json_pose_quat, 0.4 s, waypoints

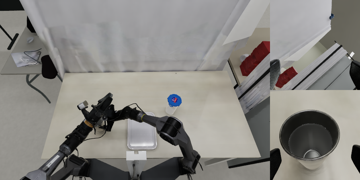R 250 194 145, 7 79 -61, 100 -8 1, 99. L 243 107 435, 65 -65 40, -62 -14 77, 99. Camera -104 -16 1066, 52 1 -85, -2 -100 -2
{"right": {"position": [0.250, 0.194, 0.145], "rotation": [0.296, -0.658, -0.608, -0.330], "gripper": 0.099}, "left": {"position": [0.243, 0.107, 0.435], "rotation": [0.652, 0.544, 0.059, 0.524], "gripper": 0.099}}

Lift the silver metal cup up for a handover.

{"right": {"position": [0.249, 0.234, 0.117], "rotation": [0.294, -0.664, -0.608, -0.322]}}
